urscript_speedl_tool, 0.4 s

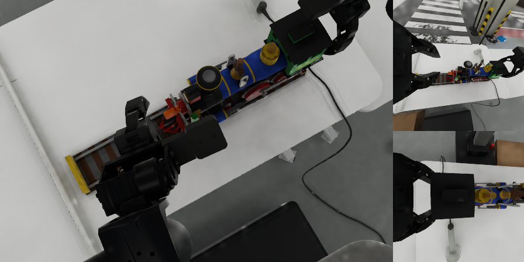R 260 1005 428, -19 98 -10, -48 0 88, 75. L -83 827 197, -3 84 54, 39 51 -77, 50. Camera 1101, 0 98 21, 100 0 0

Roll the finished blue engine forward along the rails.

speedl(in_tool([0.124, -0.002, 0.029, 0.00, -0.01, 0.01]), a=5) # right
rq_move(48) # right
speedl(in_tool([0.000, 0.000, 0.000, 0.00, 0.00, 0.00]), a=5) # left
rq_move(120) # left
